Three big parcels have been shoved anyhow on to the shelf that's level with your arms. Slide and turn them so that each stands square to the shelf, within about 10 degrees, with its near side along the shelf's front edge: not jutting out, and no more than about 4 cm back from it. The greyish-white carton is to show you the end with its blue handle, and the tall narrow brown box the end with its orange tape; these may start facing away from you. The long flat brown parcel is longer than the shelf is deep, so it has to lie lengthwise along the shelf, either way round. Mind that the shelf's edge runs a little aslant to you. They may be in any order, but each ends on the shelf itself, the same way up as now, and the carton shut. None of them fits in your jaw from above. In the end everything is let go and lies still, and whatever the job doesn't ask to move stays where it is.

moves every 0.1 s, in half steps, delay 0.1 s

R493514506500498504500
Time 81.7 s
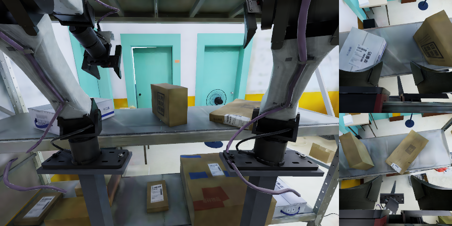C518 R571486369503554584600502495087 L438511395506558581600498493087

R484526513501494509500
R472546528503490516500
R464548540507486520500
R468532539511488517500
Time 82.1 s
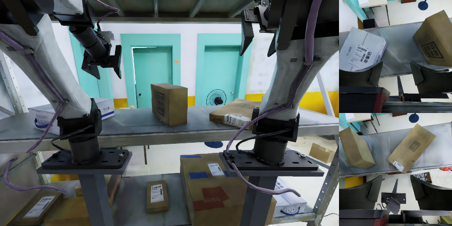C518 R569494370497558581600507499087 L438511395506558581600498493087

R464522549512488519460
R457518556513486522460
R450528564512484526460
R448532570507484526460
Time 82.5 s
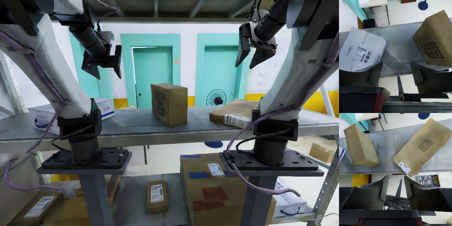C518 R563503375486558580598517505045 L438511395506558581600498493087

R448528574503486527465
R449522579503486527485
R449520579502488524500
R447520578502486524500
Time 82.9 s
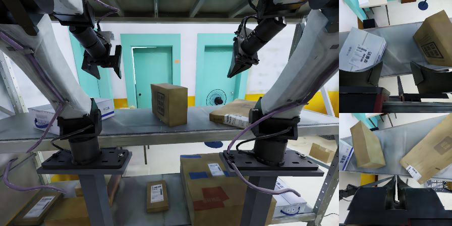C518 R555511385472560575595529512003 L438511395506558581600498493087

R445520578500486523500
R444516579500486522500
R442516579499486521500
R440516578497484520500
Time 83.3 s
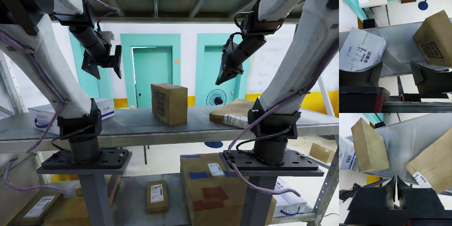C518 R548519395462563568591538516003 L438511395506558581600498493087

R442510581499484521500
R442500585501484520500
R440494586501484520500
R438496585499484519500
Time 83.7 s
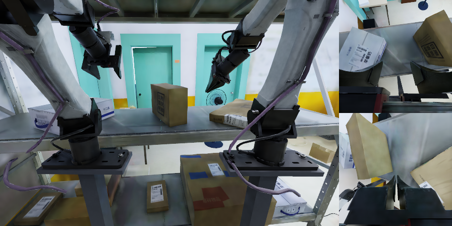C518 R540528404452566558587546518003 L438511395506558581600498493087

R437502583499484521500
R438508579497484520500
R437514575494482521500
R435514576492482521500
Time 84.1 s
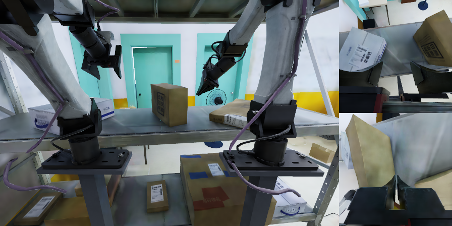C518 R532534415445566550582553521003 L438511395506558581600498493087

R436514574492482521500
R435518570490482522500
R435520565487482523500
R438522558485482522500
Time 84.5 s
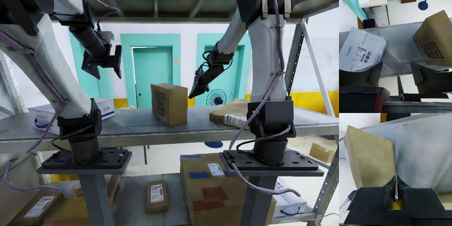C518 R524540427437565542577559524003 L438511395506558581600498493087

R450514535487486518500
R456512520485488518500
R460510515485488516500
R461510519485488516500
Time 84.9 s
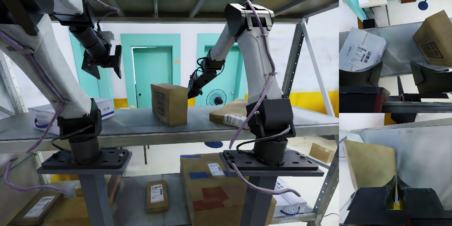C518 R518544435431563536572564526003 L438511395506558581600498493087

R463514514484490513500
R468514505484490513500
R471510502485492511500
R474508501487492512500
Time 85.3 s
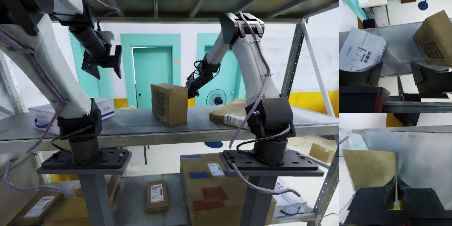C518 R515546439428562532569567526003 L438511395506558581600498493087

R474506501487492512500
R474508501487492512500
R474508501487494512500
R478506496488494510500
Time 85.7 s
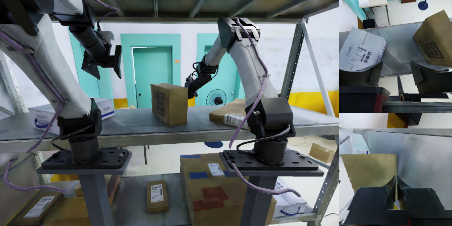C518 R513547441427561530568569526003 L438511395506558581600498493087

R481504493488496508500
R484500492488496508500
R486500492490496509500
R486500492491496507500
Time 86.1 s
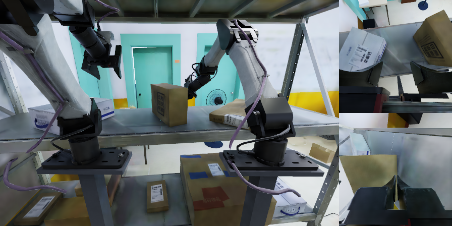C518 R512548441426561529567569526003 L438511395506558581600498494087

R486502492491496507500
R488502493491496507500
R492502493494498504500
R496500494
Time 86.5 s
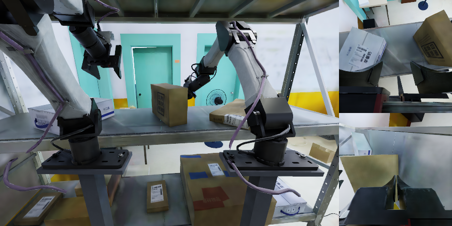C518 R511548440424560526565572524003 L438511395506558581600498494087

hold
hold
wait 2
R495506507497498501500
R488512515496496505500
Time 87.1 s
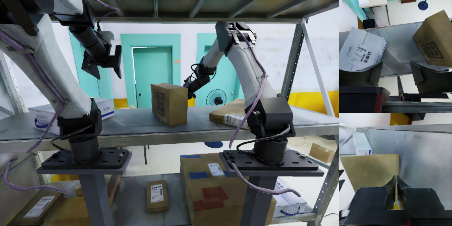C518 R510548440424559525564573524003 L438511395506558581600498494087

R473522532491492507500
R463532542487490512500
R461536536485490511500
R466534523481490510500
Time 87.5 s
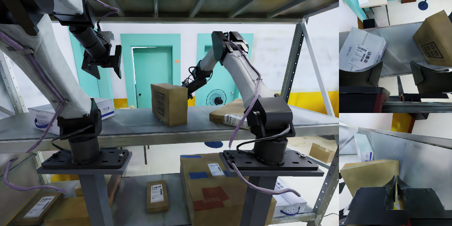C518 R506551447420557521561576525003 L438511395506558581600498494087

R460520498483494506500
R451506482483496504500
R444500468480498501500
R436500471480500501500
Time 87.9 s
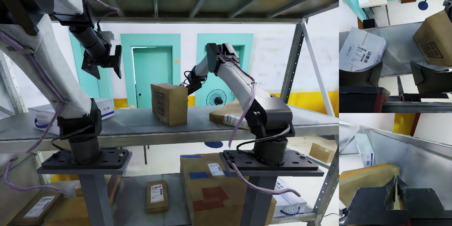C518 R500554448418556514557579521003 L438511395506558581600498494087

R430502469476500502500
R426504470474502501500
R420508463474500501500
R418512456472498500500
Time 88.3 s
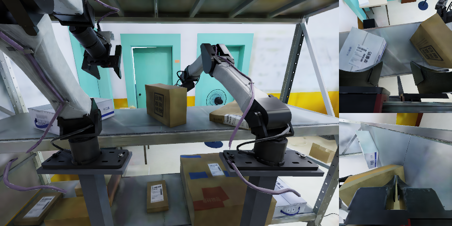C518 R488553443417555508556582514003 L438511395506558581600498494087

R442514467479498499500
R448514463479498499500
R448514457477498498500
R461512466481498499500
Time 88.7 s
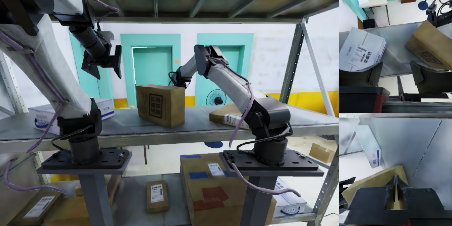C518 R477553437417556500555583508003 L438511395506558581600498494087

R452514452481494499500
R445514441478490500500
R459516450481492499500
R457516439478490500500
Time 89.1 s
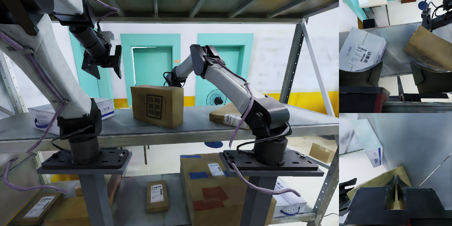C518 R470553432417555494555583504003 L438511395506558581600498494087

R456518430478488500500
R471520442481490499500
R469518435481486499500
R467510430482484502500
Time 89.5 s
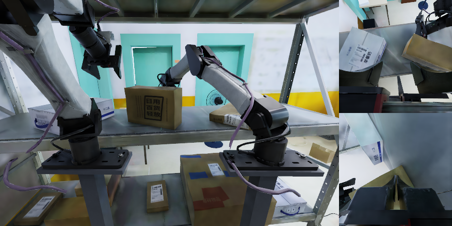C518 R463554424417554486555584502003 L438511395506558581600498494087

R471510425480484501500
R474514422480482501500
R481510431483484500500
R488504442487486501500
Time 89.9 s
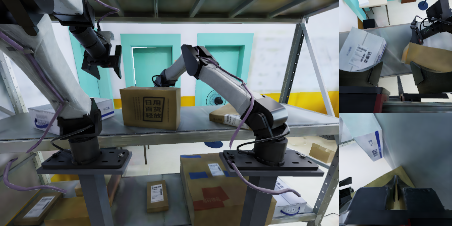C518 R458554415418552477554584501003 L438511395506558581600498494087

R499498474489492500500
R508492501492494499500
R515466523502502501500
R519446535509508504500
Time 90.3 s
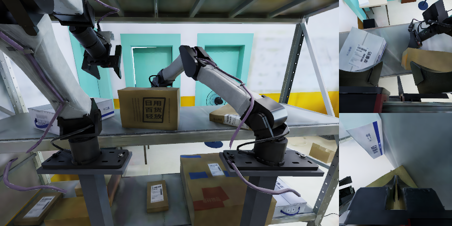C518 R455553412419551472553585500003 L438511395506558581600498494087

R528432532513514501500
R536406541519520501500
R535380548527522502500
R525392548528518504500
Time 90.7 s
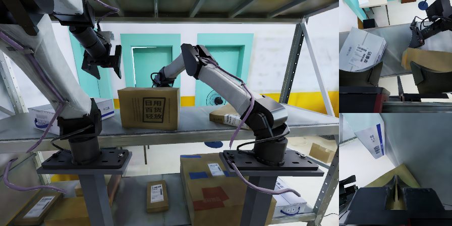C518 R458549413418552475554584497003 L438511395506558581600498494087

R523392541533520504500
R528404532532522499500
R534400528533528498500
R528408534532524499500
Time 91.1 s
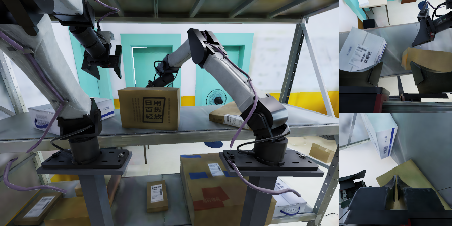C518 R461536416417553485554584501003 L438511395506558581600498494087

R531400527538526502500 L500498511499502497500
R535402515539526498500 L502498522498502495500
R542402501540530496500 L505494532497504490500
R540396491544530497500 L509486550497506486460
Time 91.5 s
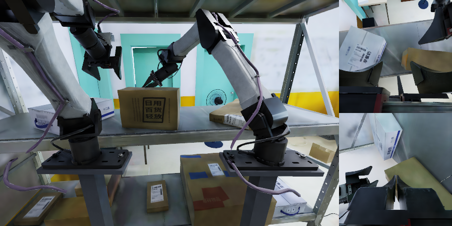C518 R465526414417555497555583504003 L437512396507560580600498494087

R538398480548530497500 L512478564499506480460
R533406470546530496500 L515476574500508477460
R519430488539524498500 L515474557505506482460
R516444480537522497500 L515484561501508481464
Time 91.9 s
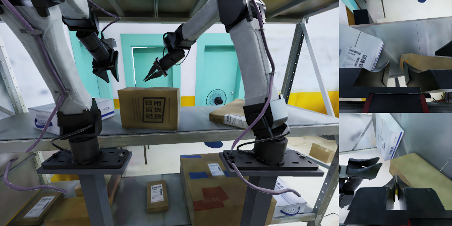C518 R471514407419557514558581510003 L438515404512566574599489493032

R520458471537522497500 L517492568498508478483
R529462451536526495500 L517502586494508476500
R520452469537522499500 L516504566495506479500
R517448472540522500500 L521510557494508481500
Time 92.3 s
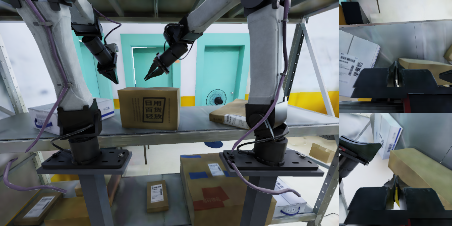C518 R473512396423559523563577513003 L439519413519570569598481493002

R518462470540522500500 L526514555492510482500
R525480452539524498500 L527528564487510482500
R518474470534520500500 L527524549489510485500
R517476479537522503500 L532530534484512485500
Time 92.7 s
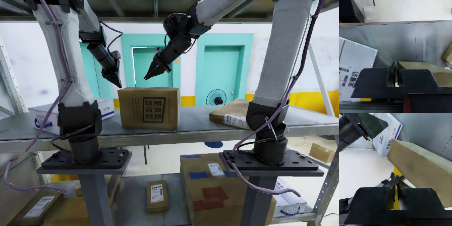C518 R475512384426559531566573519003 L439525421524574562596474493002

R518486481539526504500 L535530526482512487500
R524504466540528502500 L539540528477514487500
R516490480536524505500 L536538512477512487500
R516490497540528509500 L537540499473512487500
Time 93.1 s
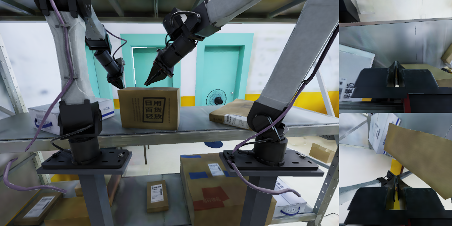C518 R477516372429559538569568524003 L442531427529578555595471492002

R520502503541532511500 L538538495471514487500
R526520493541532509500 L542542497468516488500
R526526499541534511500 L544548487464518488500
R526522521541540516500 L543548476462518488500
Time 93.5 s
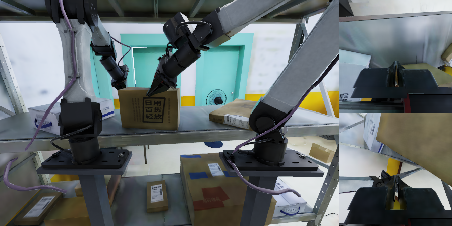C518 R480526364433557548573563528003 L445538429533583545594467492002

R525520535540544519500 L540540473464518488500
R519498539535538520500 L533528474470516489500
R516482549534538524500 L532522472472514489500
R512476552531536525500 L531518469474514490500
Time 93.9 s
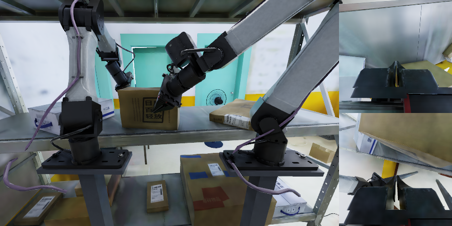C518 R484537362439553559577558527003 L448544429536588532593465491002

R516486547528534521500 L531514469476512489500
R517492541523530517500 L529514468476512489500
R513486539521526517500 L527512469478510490500
R512480537521524517500 L525510473480510490500
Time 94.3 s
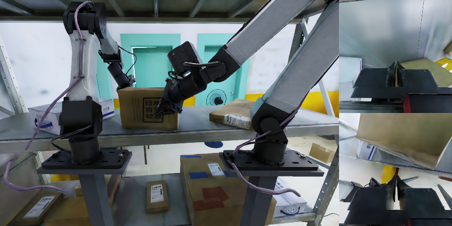C518 R486541365443546568577558525003 L450546428537589524593464491002

R511480534520522516500 L524510475480510490500
R512482530518522515500 L524508475483508489500
R513484528517522513500 L524508475483508489500
R515484527517522513500 L525508473483508489500
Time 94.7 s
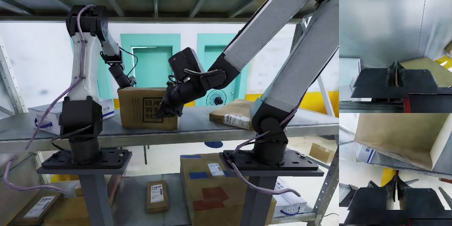C518 R486543366446543572578559523003 L450548427538590521592463490002

R513480526515520512500 L524508475483508489500
R514478525515518512500 L524506477485508490500
R510474523512516513500 L521502478486506491500
R511474521513514511500 L520500480486506491500
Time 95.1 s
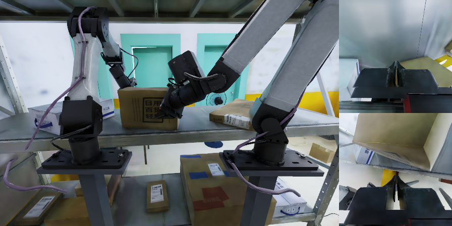C518 R487544367447541574578559522003 L451549426539590518592463490002

R511476521511514511500 L520500480486506491500
R511478521512514509500 L520500480488506491500
R510480519510512508500 L517502479488504491500
R507480515508510507500 L511502483491502495500
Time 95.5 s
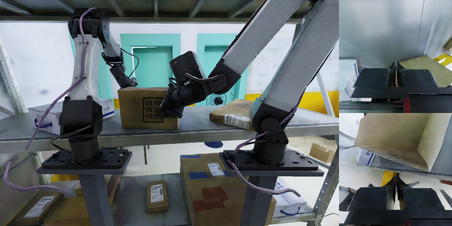C518 R487543368449539577577560522003 L452548426541590516591461490002

R505486510506506507500 L506502489495502496500
R502490505 L501500496
R501494503
hold
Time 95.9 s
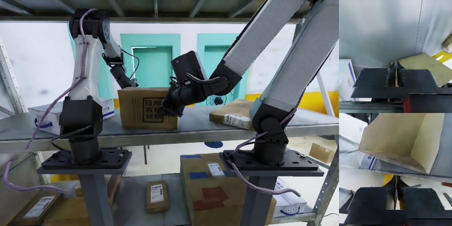C518 R488541369450535580576561521003 L454549424543590512590458490002

hold
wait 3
R501504498501500498500 L503504499496500500500
R503508499503500497500 L507506494493502502500
R509518504507504494500 L515512484483504504500
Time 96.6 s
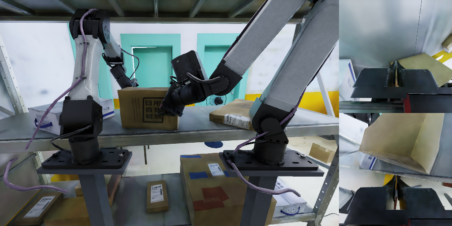C518 R488541370450534580576562521003 L454548424543589512590458490002

R514526508510508491500 L521516472476508506500
R520540510515512484500 L528520461467510507500
R523544513517514483500 L528524453462512511500
R524540516519516484500 L524524447458514514500
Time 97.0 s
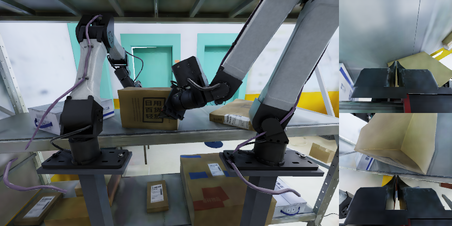C518 R490545370454533583579558521003 L458550422544590502589457490002

R523530517520516486500 L521524446458514516500
R517518517519514490500 L511518449464512516500
R514512514516514491500 L503514452468508516500
R513504533511510493500 L491506439469506514500
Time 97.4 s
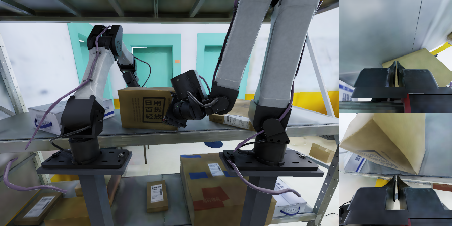C518 R493551372462530587584551520003 L464554418541590484590458490002

R516504549508506497500 L480500428470502512500
R520504555 L474500434475498510500
R518508548499498497500 L469502441480494507500
R513506545497492497500 L464494454488490504500
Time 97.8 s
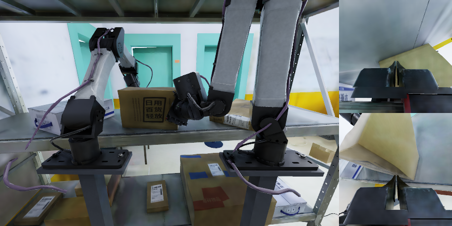C518 R497551379467526591585550516003 L464556412539588474590458493002

R515510551497490497500 L458486463496486500500
R511510566496488499500 L456480464501480498500
R505508577496484499500 L461476468505478493500
R487504585497480501500 L469476469507478492500
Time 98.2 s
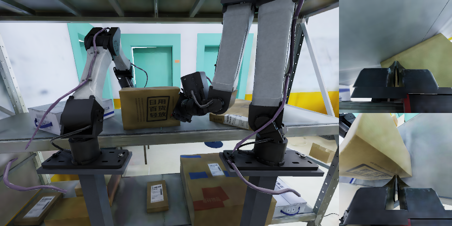C518 R502552388469528591585551514003 L459557406542586471590457502002

R473498588499476502500 L477480470508476490500
R465500557500476500500 L487482478507482492500
R460500555500472500500 L492482476505482491500
R456504560498470499500 L495482474506482489500
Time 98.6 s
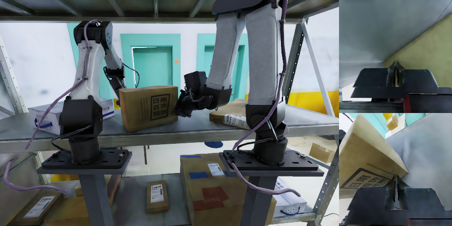C518 R503551401465528589584552516003 L455557401548585476588453510002

R463508552498474499500 L497482475505484491500
R454510553499472497500 L499480474504484489500
R446518552496468494500 L504482474505484487500
R452520542496472494500 L505484476505486491500
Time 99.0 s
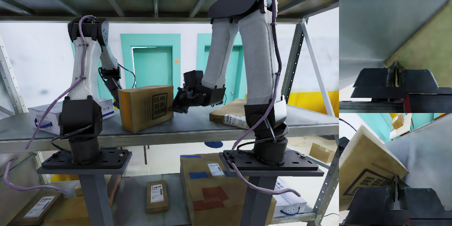C518 R499550410458526587581553524003 L454557398553582479585449515002

R445518543496470494500 L506482472504486489500
R438522541496466494500 L510482474505486487500
R447524533496470494500 L509482478504486489500
R439524530496468494500 L511482476502488488500
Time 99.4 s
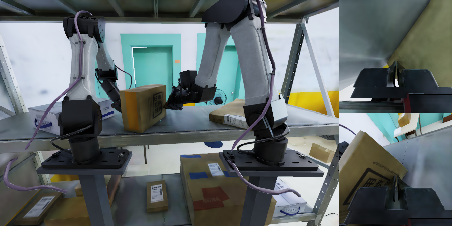C518 R492549419449525583579552533003 L454556394558580482581445520002

R435528525497466492500 L516484476502488488500
R428528526497464492500 L519484473503488486500
R429528518497464492500 L519484473503490486500
R440530505496470494500 L518482481504492489500
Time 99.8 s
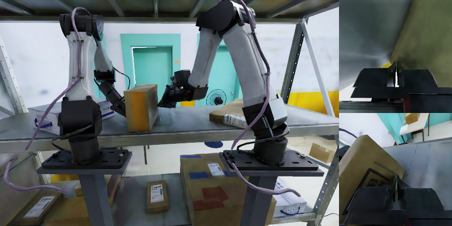C518 R483548425440523577575551543003 L456556390562576482578442523002

R449532498496472494500 L516482485504492491500
R479526494494478493500 L498476489505494493500
R499518491494482493500 L482470491504494495500
R520518497493484491500 L470456495510492497500
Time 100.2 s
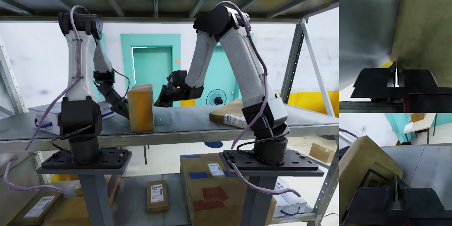C518 R479548427435523573572550548003 L457556388565574483575439525002

R536516505494486487500 L464442493512492502500
R561512514494486483500 L460430493515490506500
R574504519495486479500 L459424495516490508500
R562494517498484482500 L464434493514492508500
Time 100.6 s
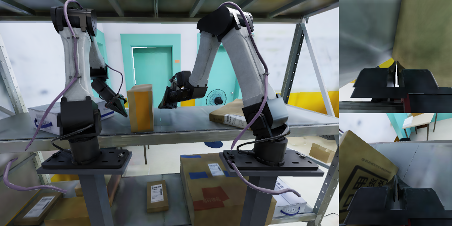C518 R487552429435530570574547548003 L452551390566575492574438524002

R560490516499482480540 L460440493512490509500
R559490518500478478540 L453444493511490511500
R569490522498478476540 L446442497512488513500
R548490514498480482540 L460452493510490512500
